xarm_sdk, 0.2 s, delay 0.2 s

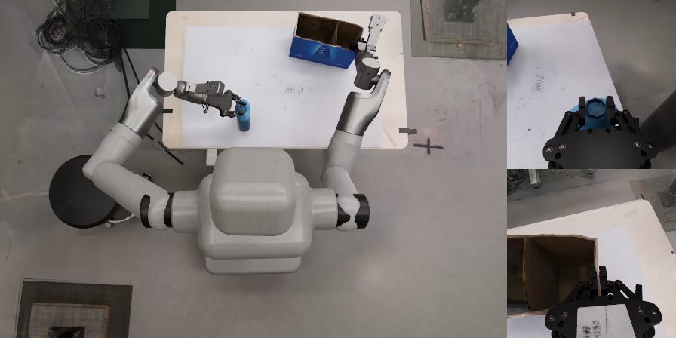R 609 -385 165, 77 -15 -62, -20 -98 0, 3. L 349 41 189, -16 -91 -37, -98 17 0, 26. Camera -10 7 1323, 13 -1 -99, 1 -100 1
right.set_servo_cartesian([608.5, -385.4, 164.9, 179.9, -51.9, -11.2])
right.set_gripper_position(42)
left.set_servo_cartesian([349.4, 40.6, 189.2, -179.7, -68.1, -100.2])
left.set_gripper_position(322)

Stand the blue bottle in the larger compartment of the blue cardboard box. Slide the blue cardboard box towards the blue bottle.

right.set_servo_cartesian([604.2, -362.4, 168.8, 179.7, -52.3, -10.0])
right.set_gripper_position(0)
left.set_servo_cartesian([363.0, 36.8, 217.5, -179.5, -68.0, -94.6])
left.set_gripper_position(194)
